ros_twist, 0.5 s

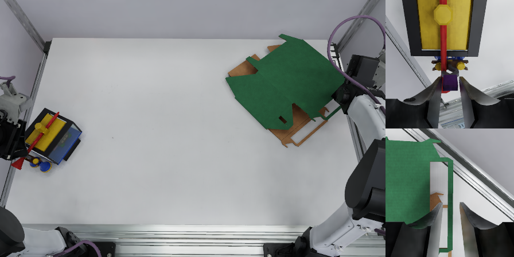R 441 -485 122, 47 -57 -67, -77 -64 1, 26. L 255 463 151, 34 -18 -92, -41 -91 2, 20. Camera 1 -7 860, 42 0 -91, 1 -100 0

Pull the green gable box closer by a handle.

right_twist: {linear: {x: 0.000, y: 0.000, z: 0.000}, angular: {x: 0.00, y: 0.00, z: 0.00}}
right_gripper: {position: 0.027}
left_twist: {linear: {x: 0.006, y: 0.013, z: -0.015}, angular: {x: 0.00, y: 0.00, z: 0.00}}
left_gripper: {position: 0.000}
